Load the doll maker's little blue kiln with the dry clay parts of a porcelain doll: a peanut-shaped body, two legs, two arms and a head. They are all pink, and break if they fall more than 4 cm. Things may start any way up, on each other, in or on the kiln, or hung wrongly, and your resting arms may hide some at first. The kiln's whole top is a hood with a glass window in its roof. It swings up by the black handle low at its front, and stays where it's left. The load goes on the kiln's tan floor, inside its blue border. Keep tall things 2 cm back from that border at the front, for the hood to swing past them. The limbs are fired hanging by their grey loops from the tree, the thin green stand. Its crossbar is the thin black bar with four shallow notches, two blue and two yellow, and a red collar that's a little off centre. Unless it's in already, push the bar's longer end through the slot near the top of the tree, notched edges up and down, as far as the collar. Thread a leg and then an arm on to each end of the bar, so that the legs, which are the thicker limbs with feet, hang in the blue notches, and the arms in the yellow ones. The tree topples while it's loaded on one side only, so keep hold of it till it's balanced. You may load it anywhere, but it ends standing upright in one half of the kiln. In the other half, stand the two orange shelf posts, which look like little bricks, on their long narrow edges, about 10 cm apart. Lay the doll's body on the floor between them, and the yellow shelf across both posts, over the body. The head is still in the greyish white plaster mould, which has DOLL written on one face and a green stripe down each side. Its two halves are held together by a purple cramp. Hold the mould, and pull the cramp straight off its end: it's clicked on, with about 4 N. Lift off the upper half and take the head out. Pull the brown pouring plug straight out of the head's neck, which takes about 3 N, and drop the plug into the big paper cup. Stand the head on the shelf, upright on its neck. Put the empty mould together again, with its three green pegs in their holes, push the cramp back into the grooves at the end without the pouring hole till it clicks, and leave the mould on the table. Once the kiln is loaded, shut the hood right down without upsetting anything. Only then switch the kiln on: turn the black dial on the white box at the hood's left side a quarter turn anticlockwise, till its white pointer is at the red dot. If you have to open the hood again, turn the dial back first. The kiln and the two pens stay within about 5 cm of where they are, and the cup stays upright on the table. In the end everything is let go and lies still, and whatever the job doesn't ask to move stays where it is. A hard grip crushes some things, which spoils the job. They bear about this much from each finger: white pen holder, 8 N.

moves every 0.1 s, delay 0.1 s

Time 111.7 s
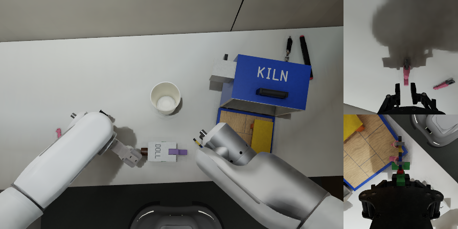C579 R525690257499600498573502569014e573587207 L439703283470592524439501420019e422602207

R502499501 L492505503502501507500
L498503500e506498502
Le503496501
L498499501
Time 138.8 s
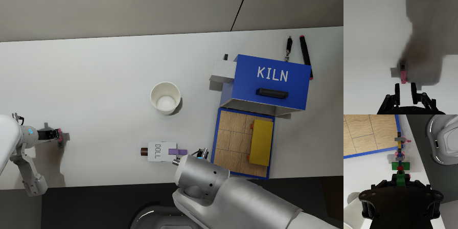C579 R514690250504600507527492596014e564579208 L408704272499599511403501475020e399603194

R487500490494480502490 L502501499
R489500493496484502490e497503501 L502501500
R492499495497488501490e503508501 L502501500
R493500495497495502490 L502501500
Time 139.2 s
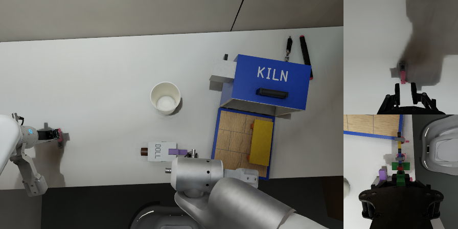C579 R510690247501600501503499600014e562578208 L408704272499599511403501475020e399603194

R497500498
hold
hold
hold
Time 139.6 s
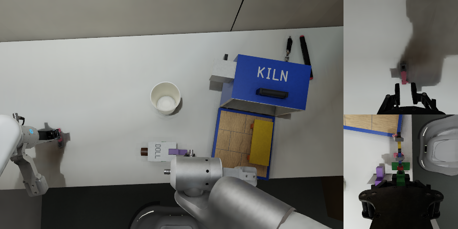C579 R510690247500600500502500600014e562579208 L409704272499599511403502476020e399603194

hold
hold
hold
hold
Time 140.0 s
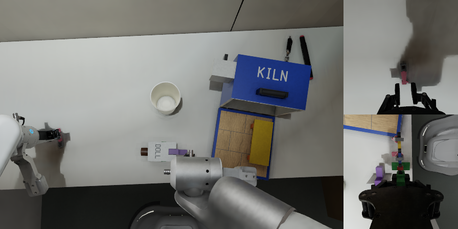C579 R510690246500600500502500600014e562579208 L409704272499599511403502476020e399603194

hold
hold
hold
hold
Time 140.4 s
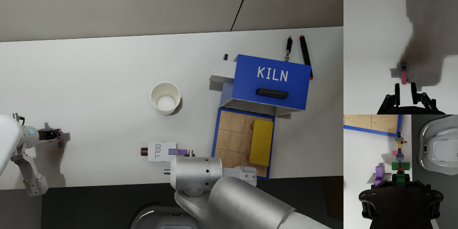C579 R510690246500600500502500600014e562579208 L409704272499599511403502476020e399603194

hold
hold
hold
hold
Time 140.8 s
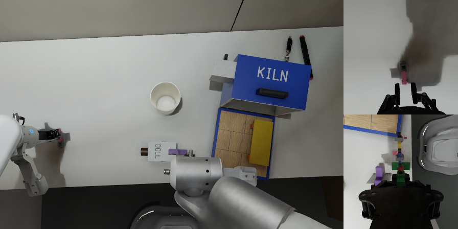C579 R510690246500600500502500600014e562579208 L409704272499599511403502476020e399603194

hold
hold
hold
hold
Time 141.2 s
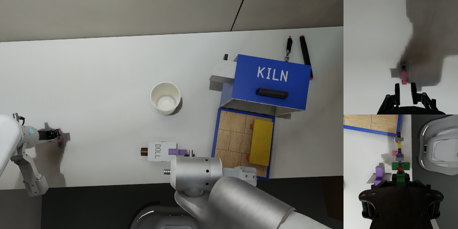C579 R510690246500600500502500600014e562579208 L409704272499599511403502476020e399603194

hold
hold
hold
hold
